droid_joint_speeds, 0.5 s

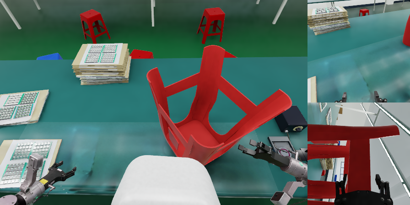R joints 97 112 -121 -102 -68 -53 -74, 281 -307 339, 39 90 19, -21 -11 97, 70. L joints 52 24 -58 -118 -24 25 -58, 261 444 144, 77 -28 -57, -35 -94 -1, 71. Camera -2 8 941, 63 4 -78, 3 -100 -3

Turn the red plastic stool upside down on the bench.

[0.00, 0.00, -0.01, 0.01, 0.00, 0.00, -0.01, 0.00, 0.00, 0.00, 0.00, 0.00, 0.00, 0.00, 0.00, 0.00]
